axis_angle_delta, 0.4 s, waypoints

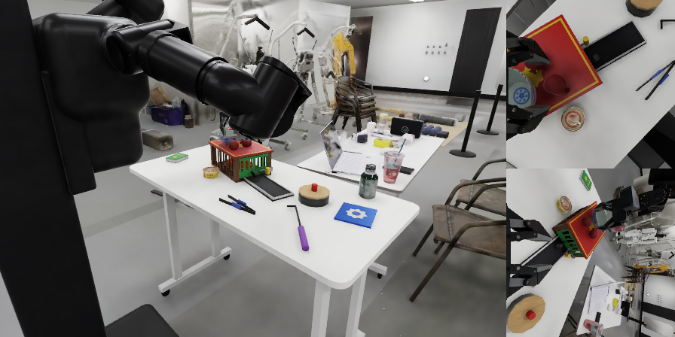R 411 -146 260, 71 49 -51, 57 -82 1, 38. L 549 128 199, 0 -9 -100, -70 71 -7, 65. Camera -326 -869 542, 66 66 -36, 70 -71 0

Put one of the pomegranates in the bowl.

right position: 0.0 0.0 0.0; rotation: 0.29 0.27 0.92 0.1; gripper: 3.9
left position: 0.0 -0.4 -4.9; rotation: 0.37 0.55 0.75 0.2; gripper: 6.5
